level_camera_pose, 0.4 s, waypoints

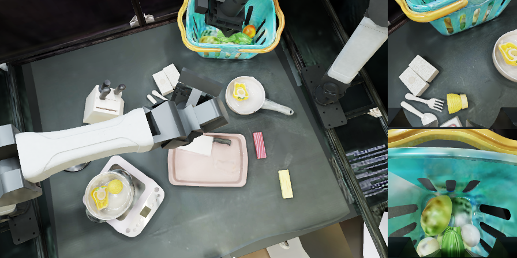R 104 658 456, -33 94 3, 2 -3 100, 33. L -24 648 193, 9 76 64, 92 18 -34, 43. Camera 723, 0 97 22, 100 0 0
R526665364467594503502497600033 L494662298509576564592518466043

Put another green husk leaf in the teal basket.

R527665363466594501501500600022
